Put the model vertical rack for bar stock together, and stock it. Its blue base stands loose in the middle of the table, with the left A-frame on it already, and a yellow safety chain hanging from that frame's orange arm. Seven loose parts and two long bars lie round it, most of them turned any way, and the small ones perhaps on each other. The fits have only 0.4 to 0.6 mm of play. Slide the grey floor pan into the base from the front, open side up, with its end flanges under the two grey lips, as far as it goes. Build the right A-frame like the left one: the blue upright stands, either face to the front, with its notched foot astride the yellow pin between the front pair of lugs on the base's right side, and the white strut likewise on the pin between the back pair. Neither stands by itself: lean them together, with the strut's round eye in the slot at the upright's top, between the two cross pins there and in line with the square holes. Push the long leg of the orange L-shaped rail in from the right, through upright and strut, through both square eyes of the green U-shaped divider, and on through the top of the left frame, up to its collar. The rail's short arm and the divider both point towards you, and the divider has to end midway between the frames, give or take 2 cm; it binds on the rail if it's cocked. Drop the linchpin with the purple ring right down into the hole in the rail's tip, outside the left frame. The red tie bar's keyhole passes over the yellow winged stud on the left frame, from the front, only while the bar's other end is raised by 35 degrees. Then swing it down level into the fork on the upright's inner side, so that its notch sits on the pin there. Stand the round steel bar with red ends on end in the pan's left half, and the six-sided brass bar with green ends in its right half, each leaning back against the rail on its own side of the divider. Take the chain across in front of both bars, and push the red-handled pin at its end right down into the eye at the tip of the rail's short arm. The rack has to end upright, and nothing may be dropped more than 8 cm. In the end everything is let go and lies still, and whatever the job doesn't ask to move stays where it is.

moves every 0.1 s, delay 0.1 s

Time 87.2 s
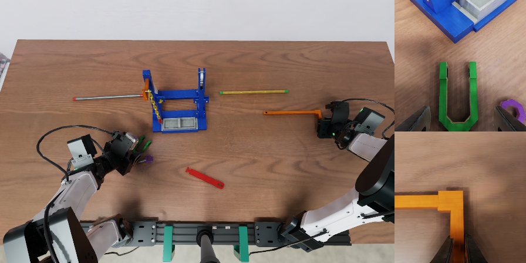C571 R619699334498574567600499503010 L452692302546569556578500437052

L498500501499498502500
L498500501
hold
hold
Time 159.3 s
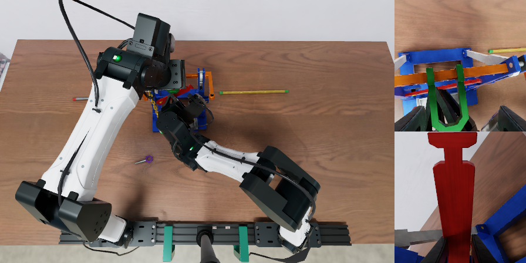C571 R483666339482529594556582485020 L487637337523584548597477494060

R499499505501499497490
R499499504501500497490
R499499504501500497490
R499499504501500497490
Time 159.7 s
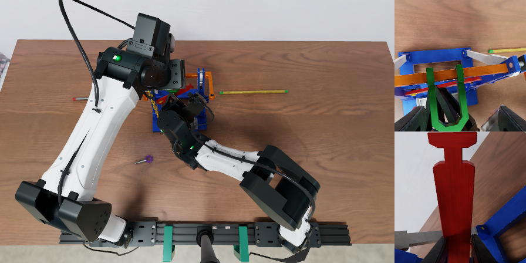C571 R483666340481529594556582486020 L487637337523584548597477494060

R499499503501500497490
R499498502501500497490
hold
hold
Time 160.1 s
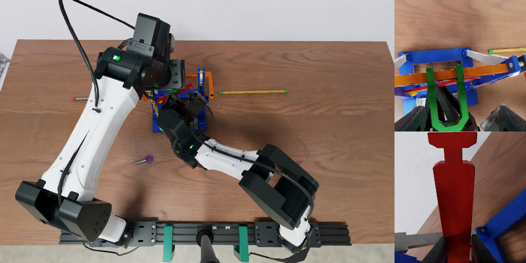C571 R483666340481529594557581486020 L487637337523584548597477494060

hold
hold
R503505499499501503490
R505509497499502506490
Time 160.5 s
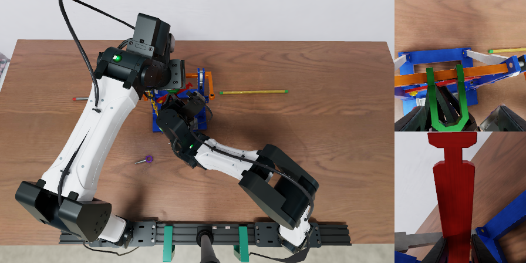C571 R482666340481529594558580487020 L487637337523584548597477494060

R507513496498503507490
R507514496498502507490
R508515495497503510490
R508516495497503513490
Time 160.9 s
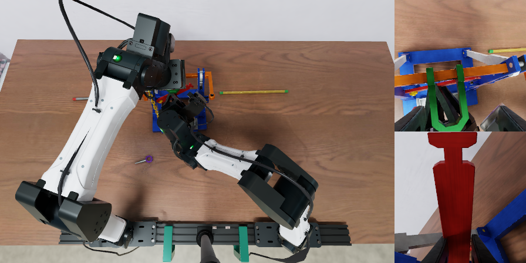C571 R483666340481528594555582486020 L487637337523584548597477494060

R508517494497504516490
R508517494496504517490
R508516495496504518490
R507514495497503519490
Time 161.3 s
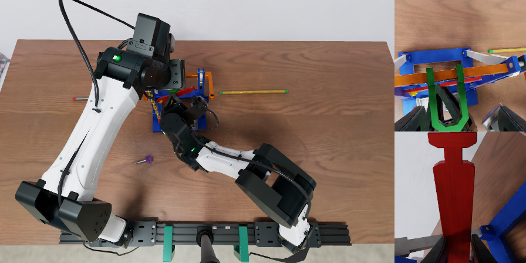C571 R484668340481526595543589484020 L487637337523584548597477494060

R503511495497502520490
R499508495498502520490
R499506495498501516490
R499504496498500511490
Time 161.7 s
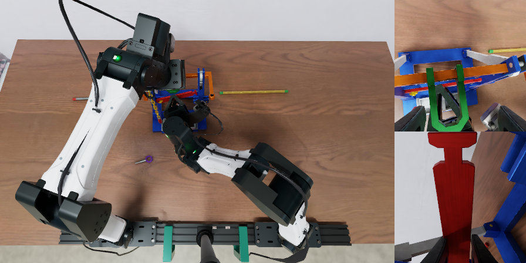C571 R484670340481524595528594482020 L487637337523584548597477494060

R498503496498499508490
R498502496499499507490
R498502496499499506490
R498502496499498506490
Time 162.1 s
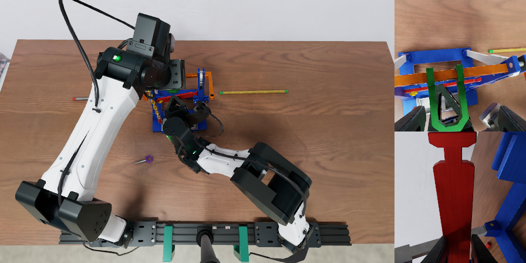C571 R485670340481523595525595482019 L487637337523584548597477494060

R498502496499498506490
R498502496499498506490
R498501496499498505490
R498501496499498503490
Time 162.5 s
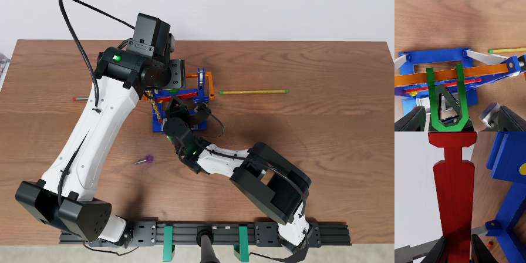C571 R485670339481523595522596481020 L487637337523584548597477494060

R498500496
R498500497
R497499497
R498499497
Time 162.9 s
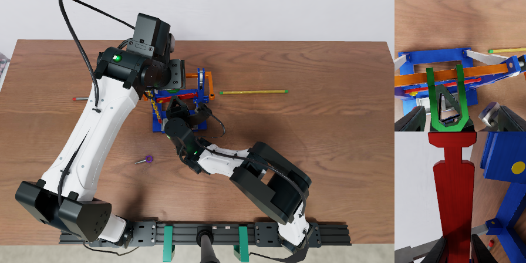C571 R485671339480523595519596481019 L487637337523584548597477494060

R498499497
R499499498
R500499498
R500499498
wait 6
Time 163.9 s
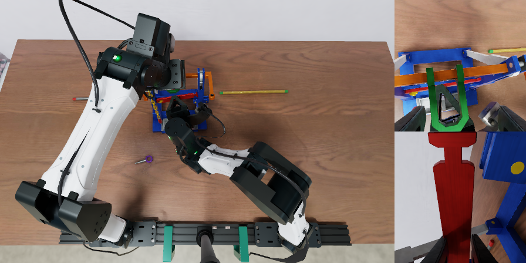C571 R485671339479523595519596481020 L487637337523584548597477494060

R499499498
R499500498500500501490
R500501498500501504490
R500503498500502506490
R500503498500502508490
R500504499500503508490
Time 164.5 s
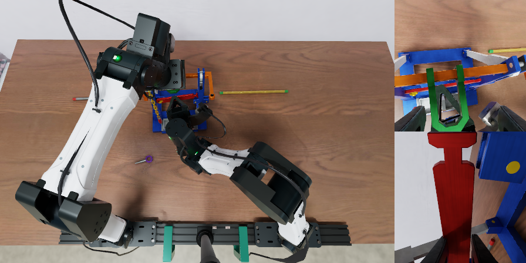C571 R485671339479523595517597481020 L487637337523585548597477494060

R499504499500503509490
R499505500500504510490
R499505500500504511490
R499505500500504511490
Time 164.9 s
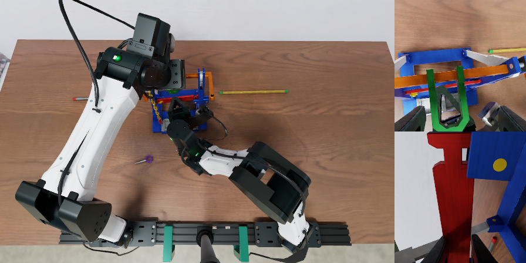C571 R485672339478522595511597480019 L487637337523585548597477494060

R499505500500505511490
R499504500500504509490
R499503500500504507490
R499503500500504505490
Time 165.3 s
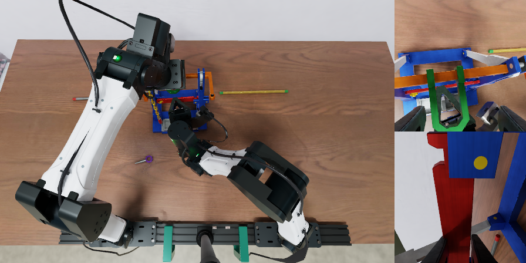C571 R485672339477521595505598479019 L487637337523585548597477494060

R499502500500504505490
R499502501501504504490
R499502501501503504490
R499502501501503504490
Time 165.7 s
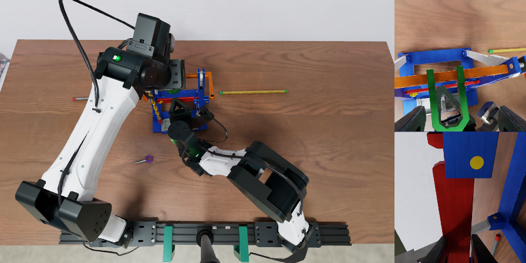C571 R485673339477522595504598479019 L487637337523585548597477494060

R499502501500503503490
R499501501500503502490
R499501501500502502490
hold
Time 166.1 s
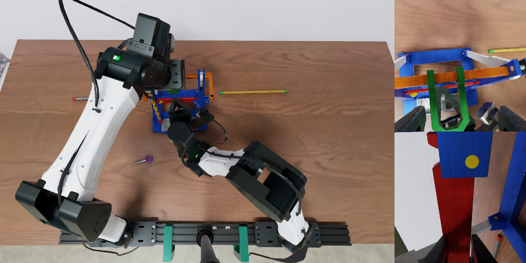C571 R485673338478520595502598479019 L487637337523585548597477494060

hold
hold
hold
hold
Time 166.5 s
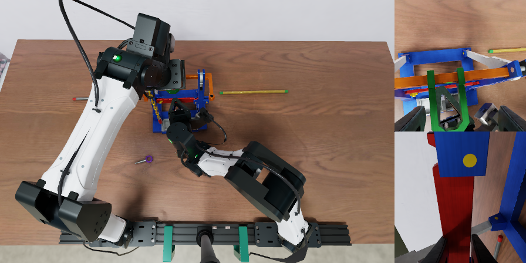C571 R485673338480520596501598480019 L487637337523585548597477494060

hold
hold
R499500501500500501518 L495489491503503501500
R500500500500500501518 L490478483507506502500
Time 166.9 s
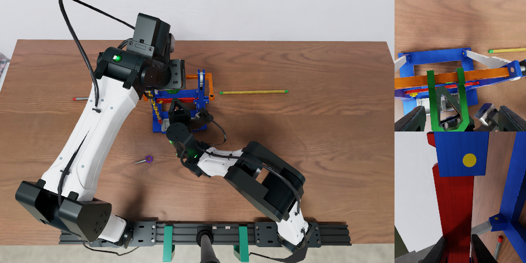C571 R485673338480520596500598480020 L487637337523585548597477494060

R500500500500499499514 L485467474511508503500
R502503499500498494500 L486466477511507502500
R502504499500498493500 L484466476512509503500
R502504499500498493500 L483472475511510505500
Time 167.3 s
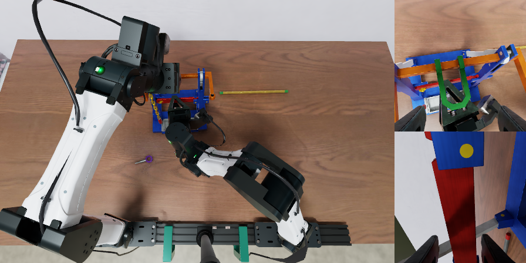C571 R485672339480519596494598480036 L484629331525580555597480486060

R502504499500498493500 L483476475510510506500
R503494492501498494500 L483476470511512508500
R505484485502498496500 L482479465512514510500
R505482484502498498500 L485485470509512509500
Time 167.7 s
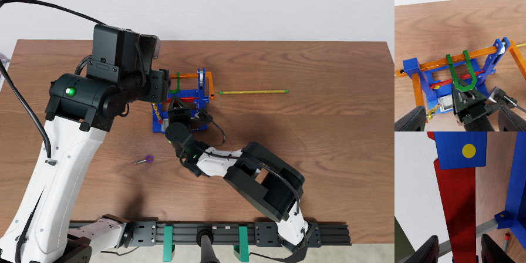C571 R485672338480519596496598480036 L478621324525575561596489475060

R514478476500496499500 L485495469507514511487
R523480471497495498500 L483507468504515514487
R521485475496495498500 L486510474502513512494
R522487484494492501500 L488516478501513511500
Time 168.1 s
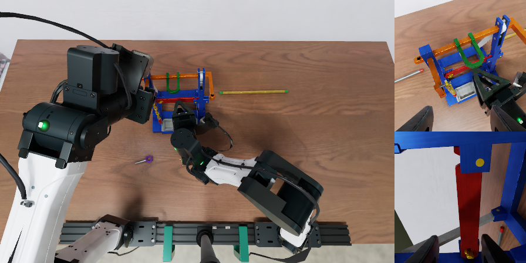C571 R489669332479521595498598478036 L473619315523573564594500465048

R527493490490490502500 L487525479498514511500
R533495493488489502500 L486532479496514511500
R537491496488492503500 L487533481497513510500
R537491494488494503500 L488535483497513508500
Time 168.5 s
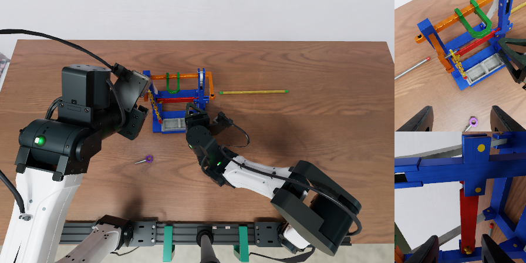C571 R499666329473532591502595467036 L467628308520578559588512454048

R539493492488495503500 L488535485497512506500
R528494493492496503500 L493524490499510503500
R527491496493499501490 L495525492499510502500
R531490498492501499490 L494528493499510502500
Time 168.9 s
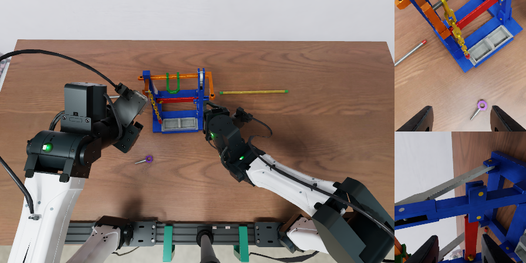C571 R511663329472542586502590457034 L462639304518583553583516446048

R539483502493504499494 L492536492498510503500
R527476505498503502500 L496526494499509502500
R525474506498503500500 L500527494495510503500
R530478506494504497500 L503531496492511504500
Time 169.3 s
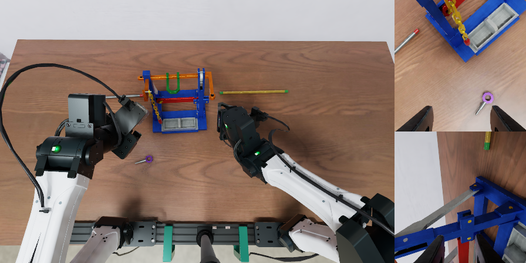C571 R523663329479553582503585447026 L459650302518586548578517440048

R536478506494506495500 L503538497489510505500
R533480511492505494500 L505536498487510508500
R530485514489504492500 L507528500488510510500
R526489521485503491500 L508526498487511513500
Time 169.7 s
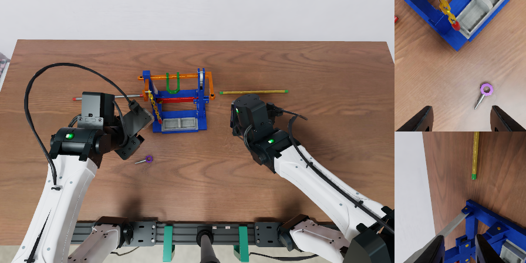C571 R535661330491565575505576435026 L459661302516592535572513432048

R522496525482502490500 L508525496485511514500
R517502531480500492500 L507520497487511516500
R513505536480499494500 L507517499488511516500
R511510539481499496500 L506513499490510516500
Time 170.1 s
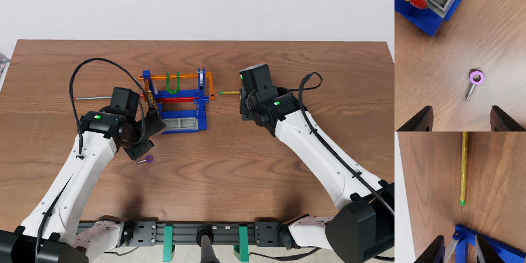C571 R542661337503580560508559420026 L462671299508598517563508423048

R510514539483499498500 L504510500492509515500
R510515534485498500500 L504506501494508513500
R514517531487499501500 L503505501495507512500
R518519529487500502500 L504505501495507512500
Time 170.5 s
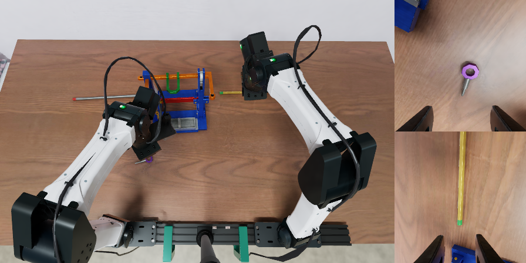C571 R546666351508592538509537408026 L464677297492600502552506415048

R521522529487501502500 L504505501494507512500
R515517521491500502500 L504502502497505508500
R515521517492500502500 L504502502497506509500
R517524513491500502500 L505502501496507511500
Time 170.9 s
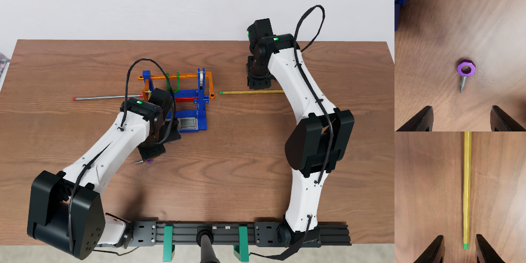C571 R552673359509596525505525403026 L465680296482598495545504411048

R520528514491500502500 L506505500495508512500
R518537508492500502500 L504508501496508512500
R512537502494499501500 L502507501497507511500
R505533498495499501500 L502507502497506510500
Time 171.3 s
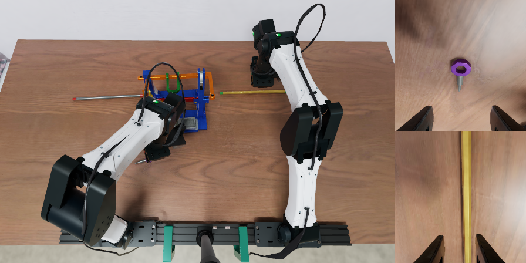C571 R558682364509598517503517402026 L466683295470595490537502407047

R504530493494498501500 L502505502498505508500
R504526491493498501500 L500507503500503506500
R504520492494499501500 L499508503501502504500
R504514493495499501500 L498510502
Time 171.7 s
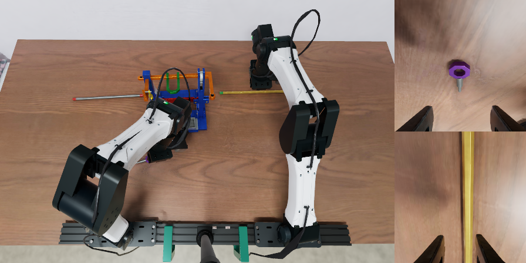C571 R558687364509598516503516401026 L466686294463592489532502405047

R504512494496499501500 L497512499
R504512494496499501500 L495512495498500503500
R505512494496499501500 L495512495498500503500
R504511494496499500500 L495512496498500502500
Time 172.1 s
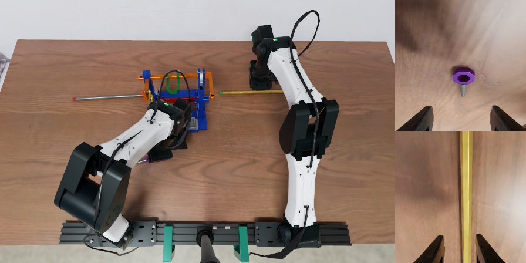C571 R558688364508599515503515401026 L465688295462592490532503405047

R502508496 L495512496
R500504497 L495510496498501502500
R499501498 L496507496498501502500
L496505496498501502500
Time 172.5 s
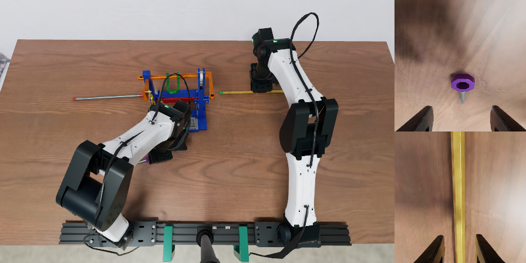C571 R559691363508599512504512401026 L465690295462592490531503405047

R500498500 L496504497
R500498500 L496504497
R500498500 L497504497
R500498500 L497503497
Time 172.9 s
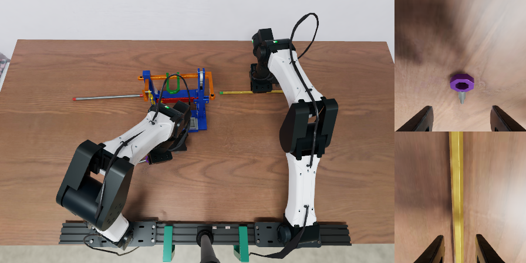C571 R559691362508599512504512401026 L465691294461591490531503405047

R500498500 L498502499
R500498500
R500498501
R500498501
R500498501
R499498501
R500498501
R500505502 L498507500
R500511502 L496512499500498500500
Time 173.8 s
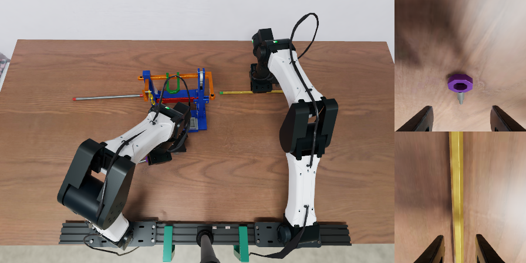C571 R559691362508599512504512401026 L464692294460591490530502405047

R501515502 L494514497
R501518500 L495512497
R501516499 L497508498
R502517498 L497507499
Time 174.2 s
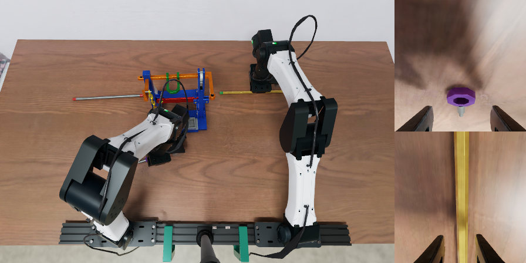C571 R559693364508599514504514401026 L463696294460591489532502405047

R502518498 L497507499
R502519499 L496508499
R502519499 L496508498
R502517498 L496506498
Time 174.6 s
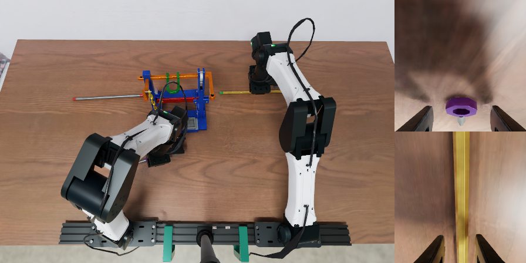C571 R559696364508599514504514401026 L462699294460591489532502405047

R502514498 L497503498
R502511498 L499501499
R502510498
R502510498
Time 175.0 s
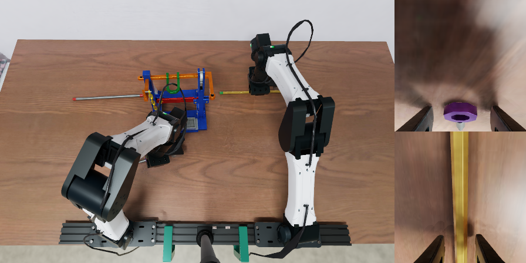C571 R559697364508599513504513401026 L462700293460591489532502405047

R502510498
R502508498
R502505499
R502502500
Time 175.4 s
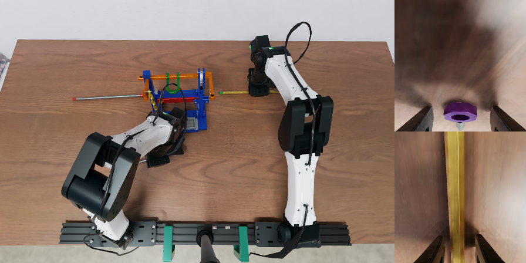C571 R559699363508599512504512401026 L462700293460591489532502405047

hold
hold
hold
hold
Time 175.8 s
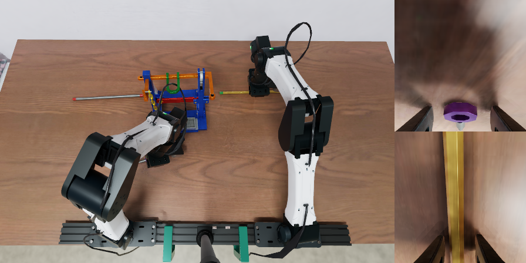C571 R559699363508599512504512401026 L462700293460591489532502405047

R499500500500500500474 L499500500500500499460
R500500500500500500474 L499500500500500499460
R500500500500500500490 L500500501500500499476
R500500500500500500490 L500500501501499499477
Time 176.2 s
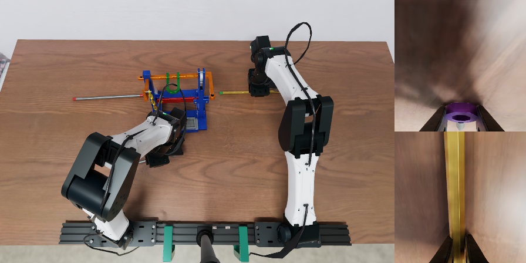C571 R559699363508599512504512401011 L461700293460591488531501405024

R500500500500500500490 L500500501501499499477
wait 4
R497475501505497499490 L507479504504499498490
R495450503509495498490 L513457508508498496490
R494449501511491496490 L522446506511495494490
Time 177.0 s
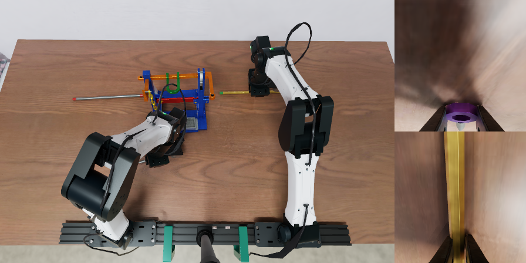C571 R559699363508599512505512401011 L461699292459590487532500405024

R495448503514489494490 L532444509517493491490
R494451503516488493490 L536450501516491491490
R493457504514490494490 L529464498511492492490
R494461501513490493490 L528463497511490490490
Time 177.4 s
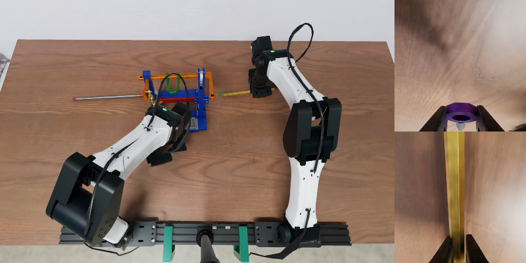C571 R559695362510598520514518403011 L466685292462592494536509407024

R495462500514489492490 L527458494512489489490
R495460498515488491490 L531450493514488488490
R494456496516486490490 L531447495515485485490
R493454495518485489490 L529447496515483483490
